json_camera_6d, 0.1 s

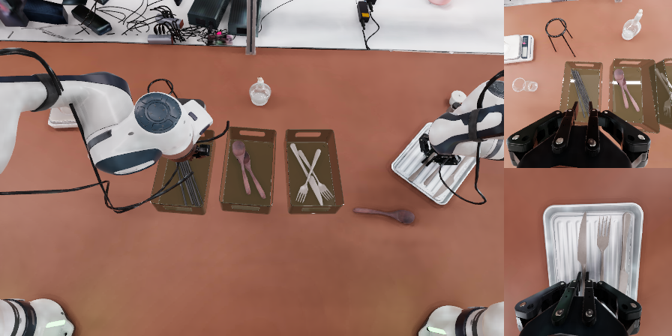R 566 -23 1080, -1 45 89, 71 63 -31, 12. L -175 -32 876, -8 15 99, 100 4 7, 27. Camera 961, 2 -45 -89
{"right": {"position": [0.566, -0.023, 1.080], "rotation": [0.704, -0.631, 0.326, 0.710, 0.634, -0.306], "gripper": 0.012}, "left": {"position": [-0.175, -0.032, 0.876], "rotation": [0.024, -0.988, 0.153, 0.997, 0.035, 0.074], "gripper": 0.027}}

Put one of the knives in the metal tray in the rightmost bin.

{"right": {"position": [0.567, -0.028, 1.073], "rotation": [0.692, -0.643, 0.329, 0.722, 0.626, -0.295], "gripper": 0.000}, "left": {"position": [-0.213, -0.034, 0.856], "rotation": [0.091, -0.972, 0.216, 0.994, 0.103, 0.045], "gripper": 0.027}}
